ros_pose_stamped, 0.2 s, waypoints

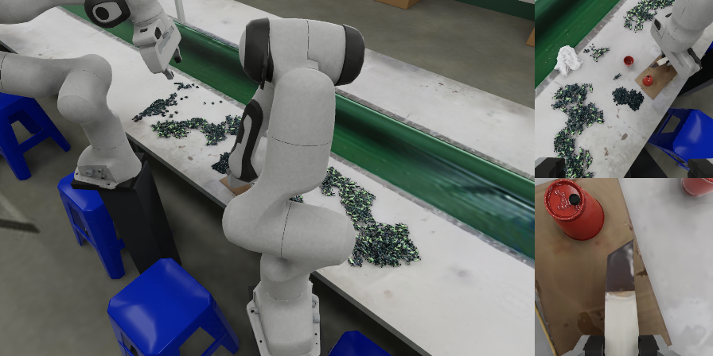R 250 -57 43, -2 -3 -100, 90 -43 -1, 20. L 212 237 376, 17 -20 -96, -80 -60 -1, 78. Camera -339 -629 941, 51 46 -73, 67 -74 -1
right_pose: {position: {x: 0.2499, y: -0.0570, z: 0.0429}, orientation: {x: 0.845, y: 0.535, z: -0.016, w: 0.005}}
right_gripper: {position: 0.0201}
left_pose: {position: {x: 0.2119, y: 0.2371, z: 0.3764}, orientation: {x: 0.886, y: -0.444, z: 0.121, w: 0.054}}
left_gripper: {position: 0.0777}

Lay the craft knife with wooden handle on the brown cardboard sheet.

right_pose: {position: {x: 0.2526, y: -0.0502, z: 0.0353}, orientation: {x: 0.844, y: 0.537, z: -0.014, w: -0.001}}
right_gripper: {position: 0.0081}
left_pose: {position: {x: 0.2119, y: 0.2370, z: 0.3765}, orientation: {x: 0.886, y: -0.444, z: 0.121, w: 0.054}}
